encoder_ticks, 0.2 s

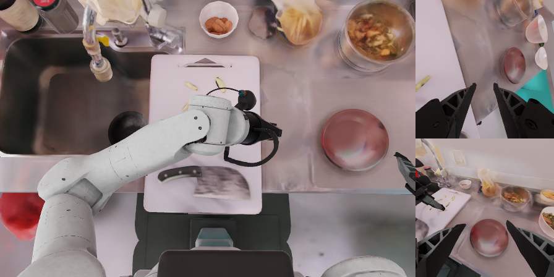R joints -132 -64 167 -128 16 48 82, 253 -400 260, 74 33 -58, 39 -92 -3, 82. L joints 54 -68 -32 -115 -129 32 71, 324 -131 119, 15 -58 -80, -26 -80 54, 38. Camera 140 11 861, 21 1 -98, 1 -100 -1
552,1325,3943,587,2231,2592,2986,82,2664,1279,1688,745,582,2408,2853,38

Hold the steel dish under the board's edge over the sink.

552,1325,3943,587,2231,2592,2986,82,2638,1222,1713,796,578,2386,2861,37
